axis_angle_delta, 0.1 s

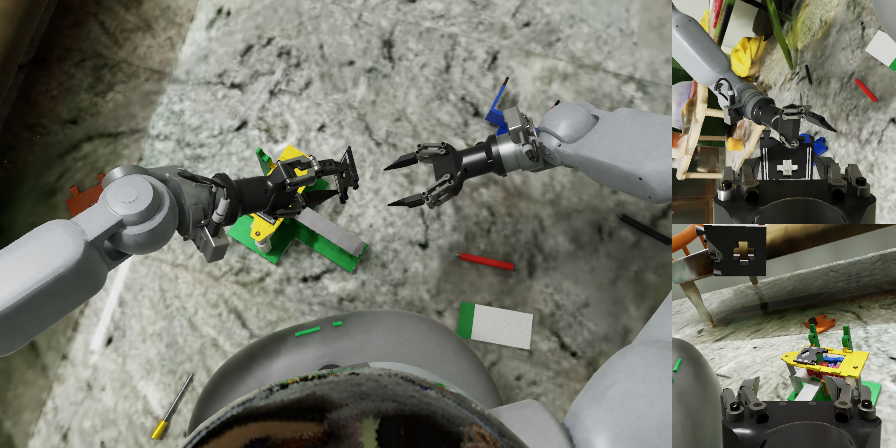R 401 -161 274, 2 93 -38, 95 -14 -29, 72. L 385 -65 416, 13 -89 -44, -29 40 -87, 60. Camera 115 -5 1261, 24 -5 -97, -20 -98 0

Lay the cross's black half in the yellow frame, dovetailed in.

right position: 1.0 0.8 -2.4; rotation: -0.06 0.97 -0.23 5.0; gripper: 7.3
left position: 0.9 0.7 -1.6; rotation: 0.71 -0.66 -0.23 6.1; gripper: 1.8
